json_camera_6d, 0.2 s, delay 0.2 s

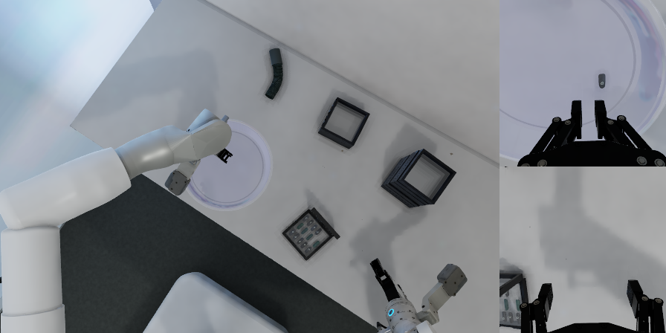R 307 246 1038, 8 -24 97, 63 77 14, 72. L -81 -37 1117, 1 10 99, -78 -62 7, 13. Camera 1158, 0 -13 -99
{"right": {"position": [0.307, 0.246, 1.038], "rotation": [0.776, -0.593, -0.215, 0.625, 0.767, 0.142], "gripper": 0.072}, "left": {"position": [-0.081, -0.037, 1.117], "rotation": [-0.622, 0.780, -0.072, -0.783, -0.618, 0.071], "gripper": 0.013}}

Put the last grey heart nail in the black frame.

{"right": {"position": [0.307, 0.246, 1.038], "rotation": [0.776, -0.593, -0.215, 0.626, 0.767, 0.141], "gripper": 0.072}, "left": {"position": [-0.094, -0.046, 1.132], "rotation": [-0.602, 0.794, -0.089, -0.799, -0.597, 0.076], "gripper": 0.012}}
